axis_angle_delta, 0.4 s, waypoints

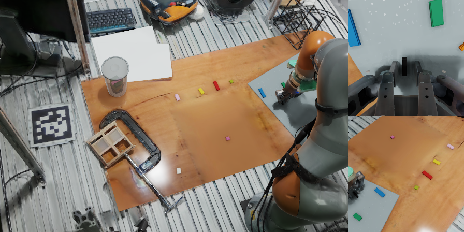R 453 -281 18, 1 0 -100, -10 -99 0, 30. Camera -76 569 1345, 40 -23 -89, -32 -94 10

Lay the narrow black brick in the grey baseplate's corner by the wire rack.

position: -0.1 0.0 -0.2; rotation: 0.56 0.83 -0.03 0.7; gripper: 1.0
